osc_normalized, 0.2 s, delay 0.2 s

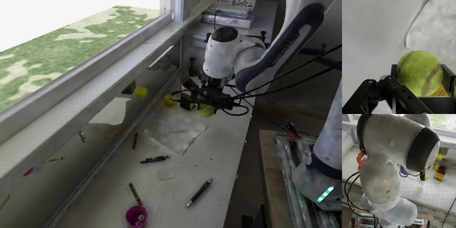R 370 -207 104, 6 -28 -96, 99 -6 8, 63. Camera 378 511 645, 15 -77 -63, -98 -19 0

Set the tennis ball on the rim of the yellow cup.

[0.153, -0.099, 0.021, -0.114, -0.003, -0.054, 0.49]
